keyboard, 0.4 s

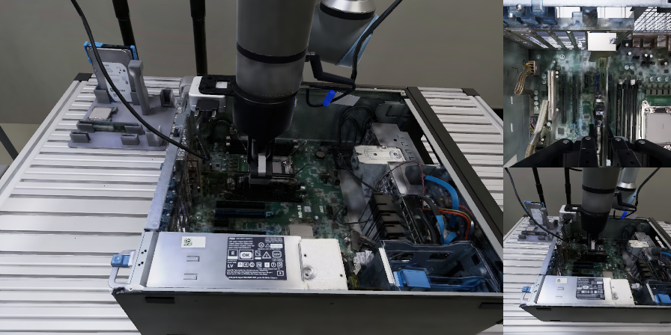R 27 354 317, 0 100 1, 0 -1 100, 13. Camera 482, 4 72 69, 100 -5 0

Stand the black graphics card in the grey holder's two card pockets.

> a1 r9 x13
